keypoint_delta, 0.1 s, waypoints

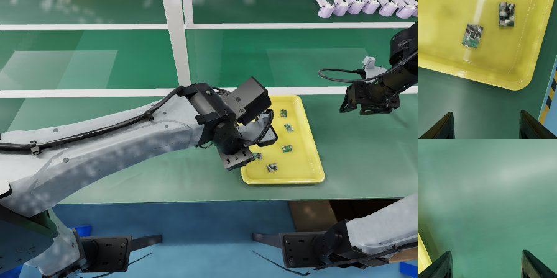R 439 436 319, 9 99 14, 98 -6 -21, 54. L 83 442 175, 37 93 5, 29 -7 -95, 53. Camera 552, 1 89 45, 100 -1 0

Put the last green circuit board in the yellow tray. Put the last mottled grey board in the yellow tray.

R509476493493496512502499514 L486474502514495501514493511
